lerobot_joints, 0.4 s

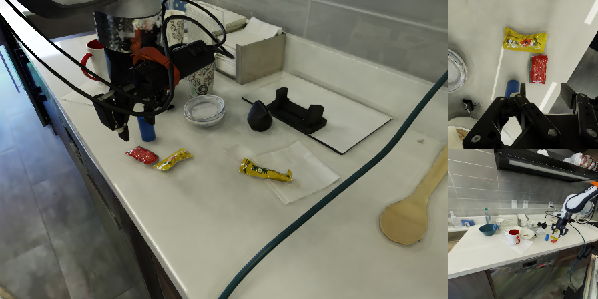R joints 18 -12 -32 -158 7 147 -103, 376 -51 75, 2 18 -98, -100 10 0, 54. Camera 69 -422 387, 67 40 -63, 51 -86 -1
{"j1.pos": 18.0, "j2.pos": -12.1, "j3.pos": -31.8, "j4.pos": -158.4, "j5.pos": 7.3, "j6.pos": 146.9, "j7.pos": -103.1, "grip.pos": 64}

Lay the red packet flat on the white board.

{"j1.pos": 21.3, "j2.pos": -3.4, "j3.pos": -32.7, "j4.pos": -158.1, "j5.pos": 18.1, "j6.pos": 153.1, "j7.pos": -111.5, "grip.pos": 63}
